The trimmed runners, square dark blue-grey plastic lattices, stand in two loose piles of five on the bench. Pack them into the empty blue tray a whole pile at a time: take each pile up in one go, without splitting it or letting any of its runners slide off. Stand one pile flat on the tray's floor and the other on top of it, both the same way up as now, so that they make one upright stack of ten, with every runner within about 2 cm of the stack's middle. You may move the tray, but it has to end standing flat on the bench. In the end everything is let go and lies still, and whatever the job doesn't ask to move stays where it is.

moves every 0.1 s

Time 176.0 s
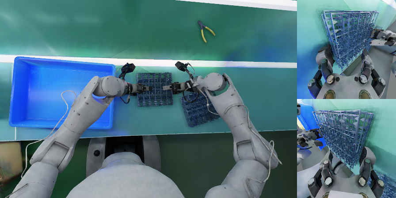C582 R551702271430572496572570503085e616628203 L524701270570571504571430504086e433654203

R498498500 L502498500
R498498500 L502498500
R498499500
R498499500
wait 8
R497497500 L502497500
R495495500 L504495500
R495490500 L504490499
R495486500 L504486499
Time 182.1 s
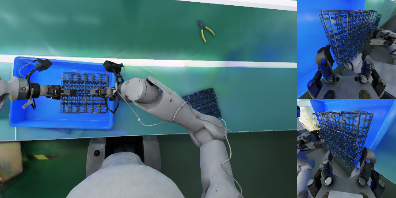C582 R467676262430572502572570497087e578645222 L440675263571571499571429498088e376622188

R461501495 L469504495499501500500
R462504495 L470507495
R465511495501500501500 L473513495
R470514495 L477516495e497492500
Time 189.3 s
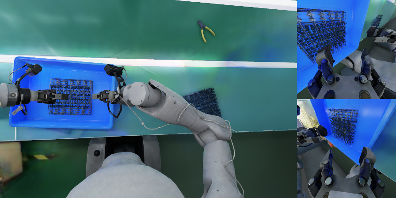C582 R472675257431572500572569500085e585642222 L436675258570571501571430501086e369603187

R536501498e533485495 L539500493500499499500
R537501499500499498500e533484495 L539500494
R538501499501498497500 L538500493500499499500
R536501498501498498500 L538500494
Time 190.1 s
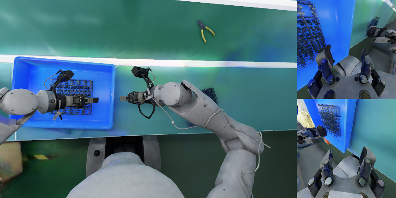C582 R501675256434575496574567505085e607631213 L465675255570571505571430505086e372613191

R536502497500498498504 L539499494
R536500499500499498500 L539499494501499499500e514526507
R536501498500499498500 L539499494e516528506
R536501498500498499500 L540498493500499498500
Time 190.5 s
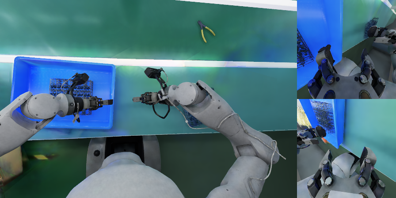C582 R515675255435576494576565508088e615625207 L479676253570572507571430507086e378622194

R536501497 L539498495500498498500
R537501498500499498500 L539498493
R537502498 L539498493500499499500
R536502499500499498500 L539498494
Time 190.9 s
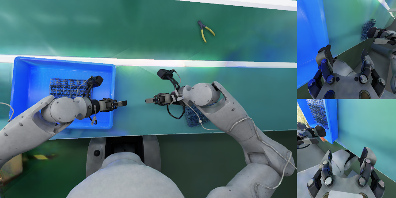C582 R529676254437577493576564510088e622619201 L494676251570571509571430509086e386631198

R537502498499498498500 L539498494500499499500
R537501498 L539498494
R536501499500499499500 L539499493500499499500
R537502498500499498500 L538499494
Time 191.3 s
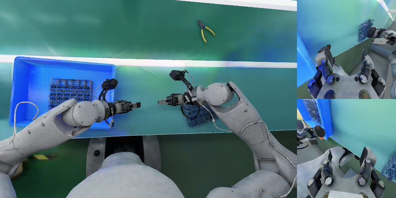C582 R543676253438578491577563513088e626613195 L509676249569571511570430511086e396640203

R536502499500499498500 L538499494500499499500
R536501498 L538499495500498499500
R536501498499499499500 L539499494
R537501498499499498500e504492489 L538500493500499499500
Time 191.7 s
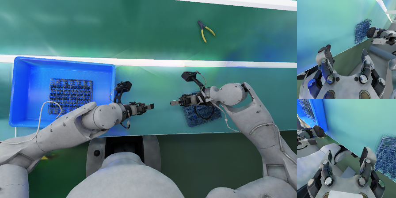C582 R557676252440579489578561515088e628607191 L523676248569571513570429513086e408645207

R536501499500499498505 L538500494500498499500
R536502498500499498505 L538500493e521491531
R537502498500499498500 L536500494500500501500e524491529
R537502499500499499500 L536500495501499501500
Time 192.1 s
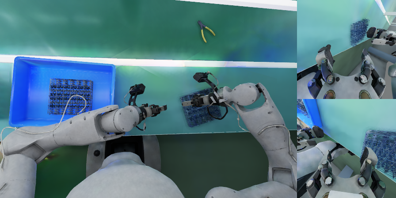C582 R572677252442580488579559517093e629604187 L538676246569571515569429515086e418644215

R537502499499499499500 L537501493
R536503498499499499500 L536502492500499500500
R536503499500499500500 L534502493
R536503499500499500500 L534502493500499500500
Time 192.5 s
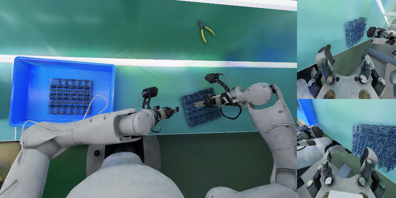C582 R586678251443581486578559520093e630602186 L552677244569571517569429516086e431645218

R537504499 L533503494
R536504499500499500500 L533504493500499499500
R536505499 L532504493500498499500
R533505501500499500500 L530504492e527494506
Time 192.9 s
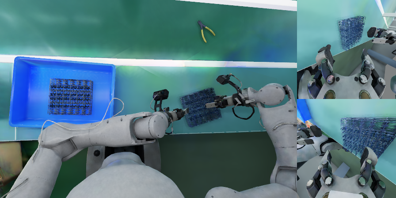C582 R602680250444581485578559521093e630603186 L564679241569570518568429518086e443646218

R520502501 L519502494e515490512
R515501502 L515502498501499501500
R516502501500499500500 L516503498
R517502501 L517501494e515492506
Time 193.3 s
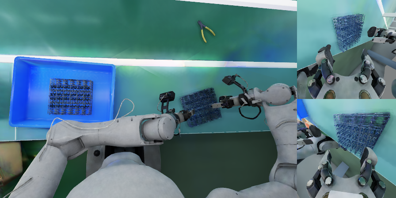C582 R609681249444581484578558522093e630603188 L571680240568571519568429520086e449644220

R514500502 L514502496e511490509
R508498503 L508500499
R506499502500499501500 L506500499
R506500502 L507500498500499500500
